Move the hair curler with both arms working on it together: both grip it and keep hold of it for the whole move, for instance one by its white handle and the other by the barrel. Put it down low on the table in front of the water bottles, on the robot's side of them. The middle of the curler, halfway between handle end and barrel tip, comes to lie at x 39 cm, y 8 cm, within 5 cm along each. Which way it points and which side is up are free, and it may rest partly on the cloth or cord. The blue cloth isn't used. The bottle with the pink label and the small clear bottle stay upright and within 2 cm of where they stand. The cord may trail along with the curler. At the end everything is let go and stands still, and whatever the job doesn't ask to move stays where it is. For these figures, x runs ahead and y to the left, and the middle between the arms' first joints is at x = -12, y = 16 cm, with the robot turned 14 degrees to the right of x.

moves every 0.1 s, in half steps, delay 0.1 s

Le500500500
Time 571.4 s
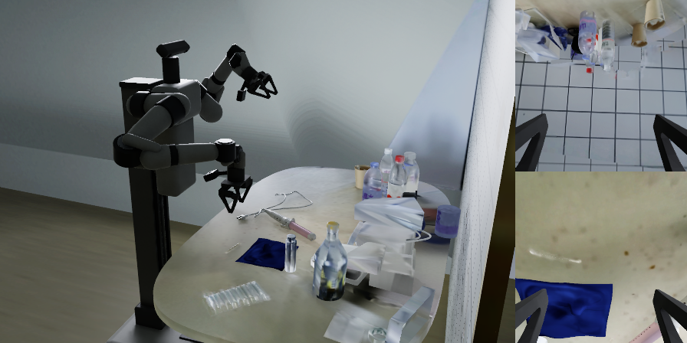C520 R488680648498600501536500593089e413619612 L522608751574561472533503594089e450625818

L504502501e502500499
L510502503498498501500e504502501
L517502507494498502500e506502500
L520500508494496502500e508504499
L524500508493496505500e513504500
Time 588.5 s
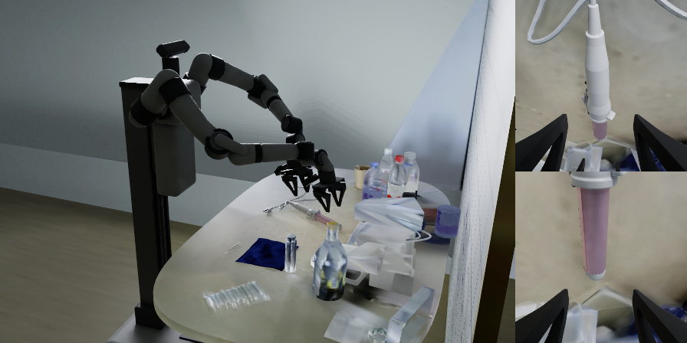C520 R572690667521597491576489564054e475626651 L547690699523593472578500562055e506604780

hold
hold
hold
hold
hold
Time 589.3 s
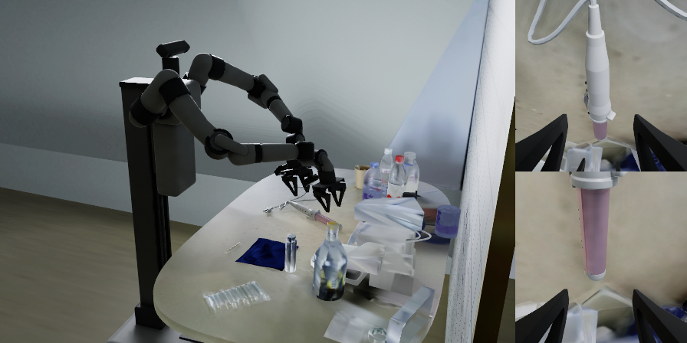C520 R572690667521597492576489564054e475626651 L547690699523593472578500562055e506604780

done
